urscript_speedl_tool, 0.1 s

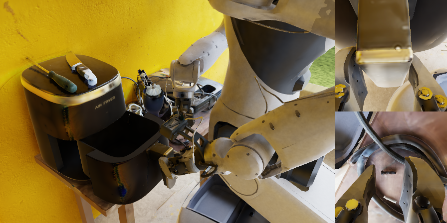R 51 603 813, -5 94 -34, -99 0 16, 23. L 2 490 546, -70 52 48, 56 0 83, 42. Camera 619, 0 52 85, 100 0 0

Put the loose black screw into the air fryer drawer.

speedl(in_tool([-0.002, -0.001, 0.014, 0.00, 0.00, 0.00]), a=5) # right
rq_move(210) # right
speedl(in_tool([0.000, 0.000, 0.000, 0.00, 0.00, 0.00]), a=5) # left
rq_move(255) # left
